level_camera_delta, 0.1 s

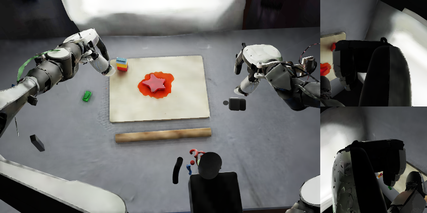R 229 922 553, -74 67 4, -7 -1 -100, 44, tips 43 107 70, 44 38 76, 27 74 5, 42 71 -8, 54 69 -23. L -154 915 604, 50 86 -8, -30 25 92, 43, tips 2 -103 81, 0 -34 82, 20 -69 19, 39 -66 14, 58 -65 9. Camera 1013, 0 89 45, 100 0 0

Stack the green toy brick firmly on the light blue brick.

R500500500500500500504t500500500i500500500 L481499485498480504506t500500500i500500500
